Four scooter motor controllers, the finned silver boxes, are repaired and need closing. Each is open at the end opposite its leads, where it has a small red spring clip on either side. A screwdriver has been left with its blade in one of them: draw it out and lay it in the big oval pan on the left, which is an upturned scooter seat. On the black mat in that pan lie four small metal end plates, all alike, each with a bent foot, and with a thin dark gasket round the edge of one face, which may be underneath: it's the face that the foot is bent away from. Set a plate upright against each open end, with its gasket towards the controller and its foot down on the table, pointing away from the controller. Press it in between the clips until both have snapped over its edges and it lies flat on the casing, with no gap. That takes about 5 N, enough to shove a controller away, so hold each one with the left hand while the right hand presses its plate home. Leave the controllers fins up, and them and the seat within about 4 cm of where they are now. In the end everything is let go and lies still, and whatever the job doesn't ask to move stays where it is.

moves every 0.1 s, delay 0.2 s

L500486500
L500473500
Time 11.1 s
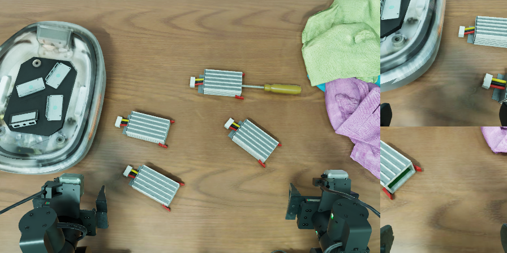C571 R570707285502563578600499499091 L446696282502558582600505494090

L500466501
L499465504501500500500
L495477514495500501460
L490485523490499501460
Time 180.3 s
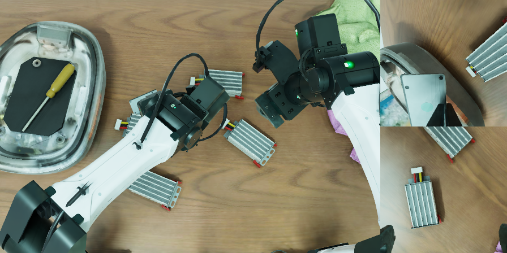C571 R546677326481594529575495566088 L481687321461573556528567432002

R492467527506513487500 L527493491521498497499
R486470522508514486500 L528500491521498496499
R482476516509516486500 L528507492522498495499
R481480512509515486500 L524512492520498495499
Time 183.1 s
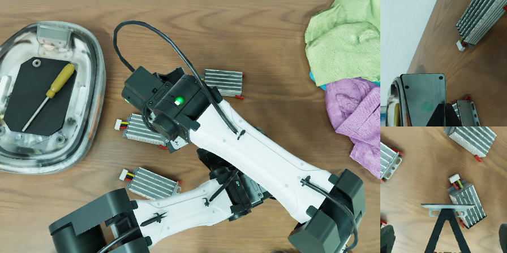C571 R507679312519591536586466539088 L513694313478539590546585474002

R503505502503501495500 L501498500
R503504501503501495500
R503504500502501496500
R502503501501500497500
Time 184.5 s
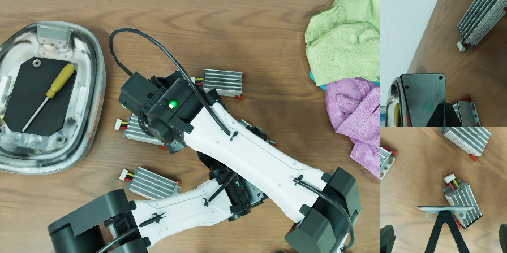C571 R508681312525589538584461538088 L513694313478539590546585474002

R506510509
R506507509
R506503508
R506501508
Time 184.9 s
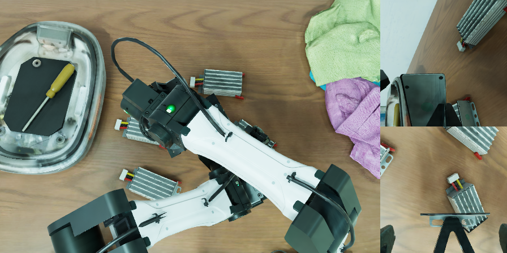C571 R508687313526589538584460538088 L513694313478539590546585474002

R505501509
R505501509
R506501509
R506499508
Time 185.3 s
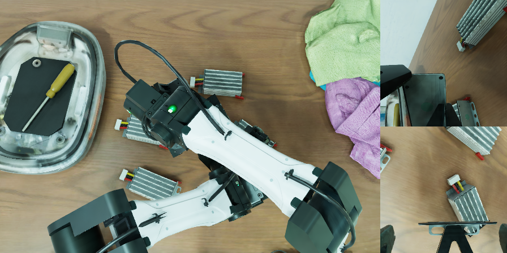C571 R509690314526589538584460538088 L513694313478539590546585474002

R505497507
R503495506
R503495506
R503494506
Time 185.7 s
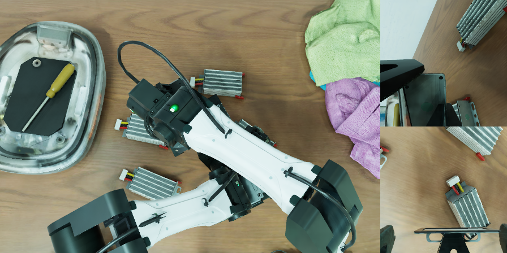C571 R510692314526589537583460538088 L513694313478539590546585474002

R503494506
R502494505
R501494503
R500494501
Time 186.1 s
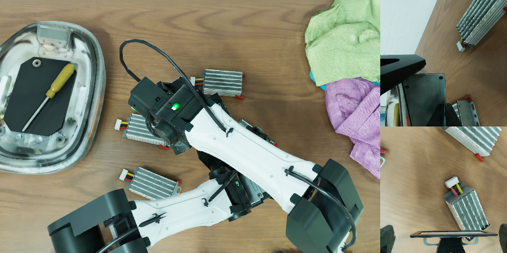C571 R510692315526589537584460537088 L513694313478539590546585474002

R500495501
R500495501
R500496500
R500498500
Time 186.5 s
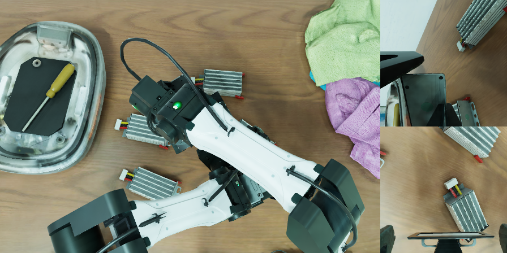C571 R511691316525589538584460537088 L513694313478539590546585474002

hold
hold
hold
R500500500500500500461
R500500500500500500461
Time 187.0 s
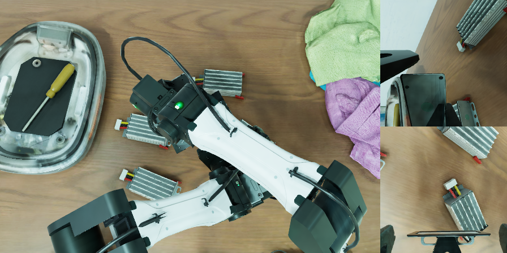C571 R511690316525589538584461537088 L513694313479539590546585474002

R500500500500500500481
R499501499499500501487
R499500499499500501487
R499500499499500501487
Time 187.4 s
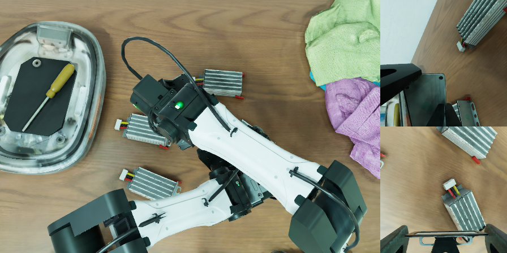C571 R511690316525589539584460537064 L513694313478539590546585474002

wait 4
L500500500500500501515
L500500500500500501515
L500500500501500500510
hold
hold
L497501499
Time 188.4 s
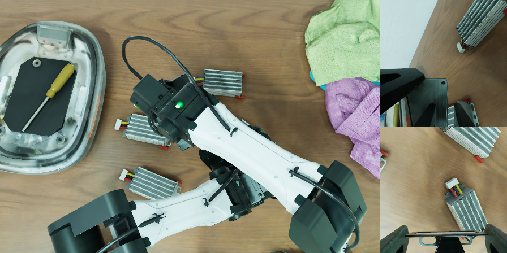C571 R511691316524590537584462537064 L514693314479539590547584474015

L497501500
L497501500
L498500496
L499499492
R498496503 L502495484
R497493504 L504491478
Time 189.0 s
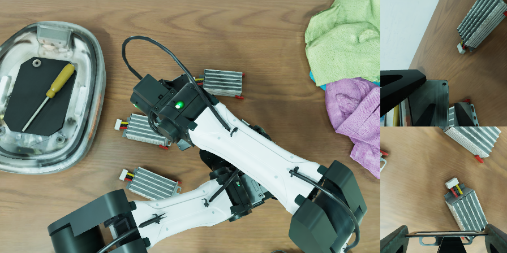C571 R510691316524590537584462537064 L514693313479538590547585475015

R492484510 L502488483501499496500
R488479514 L498490489502498493500
R489487516498498499490 L480494496502497494500
R494501515494496497490 L466500498501498497500
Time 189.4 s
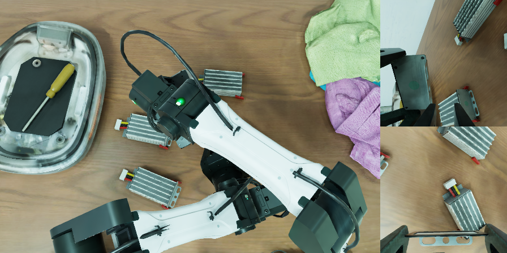C571 R510685317523589539585462537064 L514692306479539590543586473015

R499510513491495496490 L459505499
R501516511488492498490 L456507500499499503500
R502519510486490500490 L452509502498499504500
R504522509484488500490 L450510502498499505500
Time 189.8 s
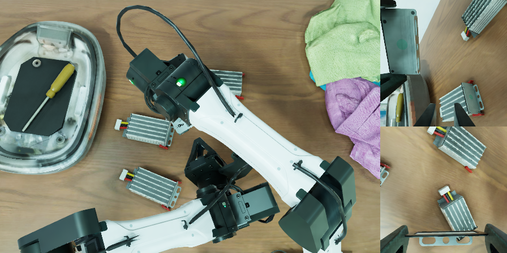C571 R509681321522590537584463540064 L506690304482538591549583475015

R501520506487490500490 L461510501497500506500
R502523507485487501490 L462512503495500505500
R505524509483485503490 L460513505494500502500
R504523508484486503490 L464513505494500502500
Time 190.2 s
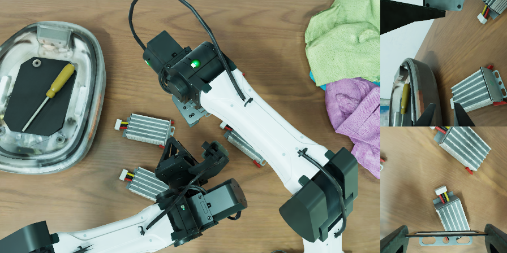C571 R513683325519594529581468550064 L492690305481536591551583478015

R506526510483483505490 L481514510491500497500
R505527511482481508490 L495516518488499492500
R506529512481477511490 L505517524486497485500
R508530514482476513490 L515514528487497480500
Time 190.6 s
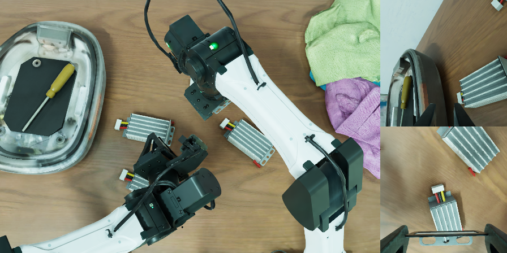C571 R518687328513597518575478562064 L483690308480539590555580478015

R507529514484475516490 L523514530487496476493
R504529514486474518490 L524516530487494474493
R504528515489474521490 L526517530487493473495
R503528515491474522490 L525519529486492473500
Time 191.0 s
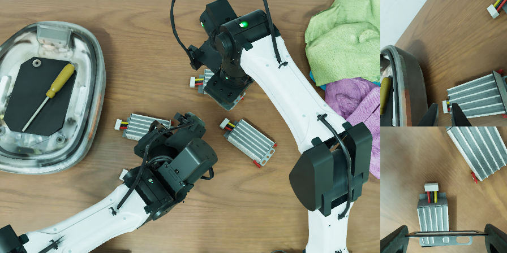C571 R526693333500600505564496577064 L485692316483551584570567474010

R504527514493475523490 L524519528486491473500
R503528513495475524490 L524519528486490473500
R503528514498476525490 L524519527486490473500
R503528514500477526490 L523519527486489474500
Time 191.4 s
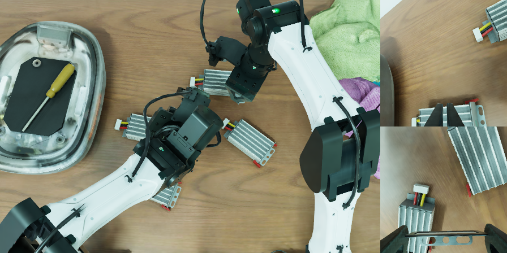C571 R532698339482598497546511588064 L493695326489563577586545475004

R503528512502478526490 L522519527486489474500
R503529511503479526490 L522519528486488474500
R503531509505480526490 L522519527485488474500
R503534508507481526490 L522519527485487474500
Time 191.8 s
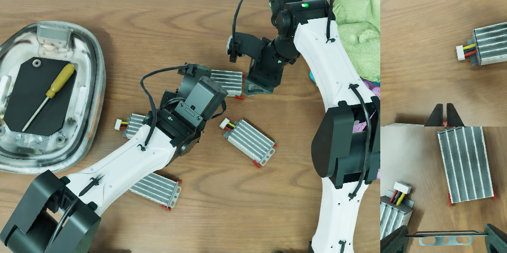C571 R538703346462593497525513596064 L500697335497572569596520483004

R502542506507483524490 L522520526485487474500
R501547503507485523490 L522519526485487475500
R495539497503488517490 L515518517487491481500
R492530492499491514490 L515519517487491482500
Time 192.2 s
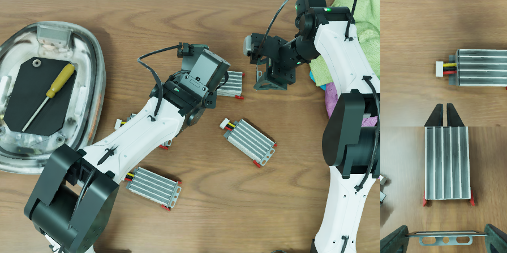C571 R543710353445584502508503600064 L507699344507579561600496495004

R491521493499494511490 L514521517487490483500
R490519494498496510490 L512521517488491484500
R491520492495498508490 L508525512489492487500
R492520491494499507490 L506524509490494489500
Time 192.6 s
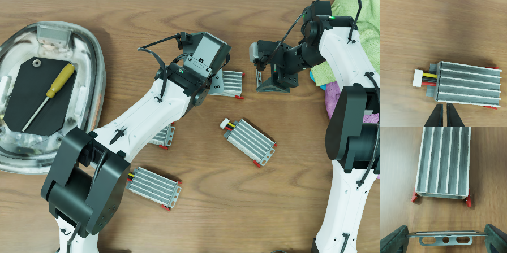C571 R544714354438579502500497600064 L512701350514582555598479506004

R493520491494499506490 L505524509491495491500
R493519491493499506490 L504522508492496492500
R493519491493500506490 L503521508493497493500
R494516493495500504490 L503519508494497494500
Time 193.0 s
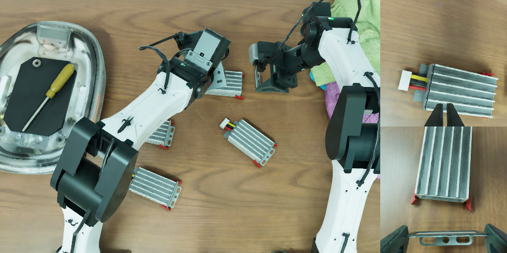C571 R543715354437577502498496600064 L514705352518584551595471513004

R496508495497500503490 L503518509495497494500
R498501499 L502517509495497494500
L501517509495497494500
L500516508495498495500
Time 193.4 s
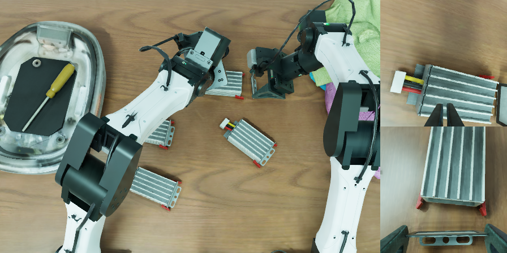C571 R542720352434575498498501600064 L516708354520585549593468516004

L500514506496499497500
L499513505496499497500
L499512505496499498500
L499512505496499498500
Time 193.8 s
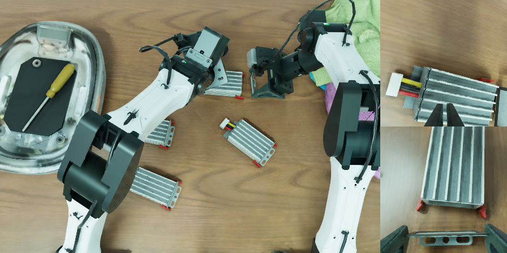C571 R541719352433574498498501600064 L516709355522585549592466518004

L499512505496500498500
L497512501496500498500
L498508500
L500503499
L501502499
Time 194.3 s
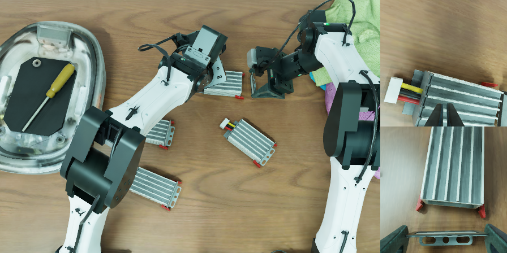C571 R541719352433574498498501600064 L516711356523585547592465520004

hold
hold
hold
hold
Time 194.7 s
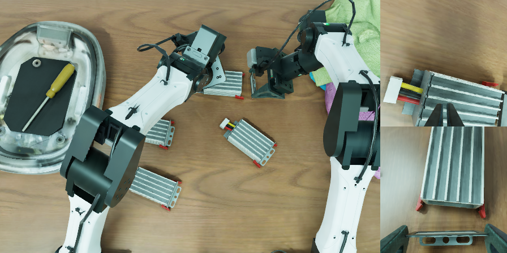C571 R541719352433574498498501600064 L516712356523586546591464520004

hold
R500501500 L497504500500499501500
R499502500499501500490 L495508500
R499503500499502500490 L494514498499498501500
R498503500 L493521496498498502500
R497502499 L492524492496498503500
R495500500 L491524490495499504500
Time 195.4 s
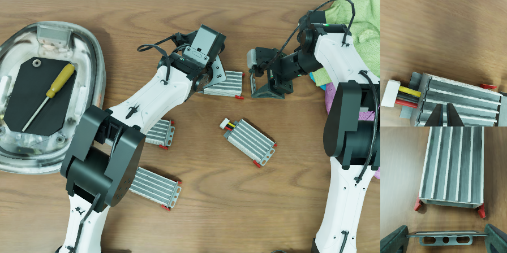C571 R541720352433574499498500600064 L516712357524585547591463520004

R493499500 L493517491496499503500
R492499500 L494513493497499502500
R490499500 L493512493497499502500
R487499499 L493512493497499503500
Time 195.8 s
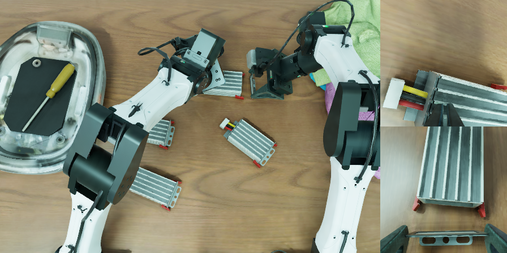C571 R541721352433574500500500600064 L515716356523586545591465521004

R485499499 L494512493497500503500
R483499498499501500490 L494512493497500502500
R484499498 L494512493498500502500
R485499498 L494512493498500502500
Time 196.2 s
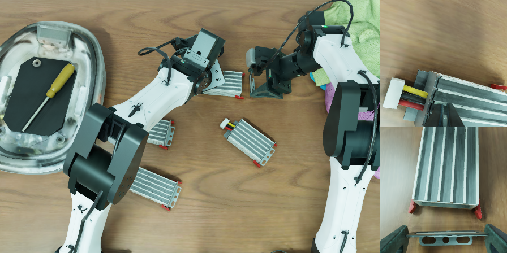C571 R541721354432574501501500600064 L515716356523586545591465521004

R486499497 L494511493497500503500
R486499498 L494511493497499503500
R485500497498501499490 L494511493497499503500
R485500497498503499490 L494511494497499503500
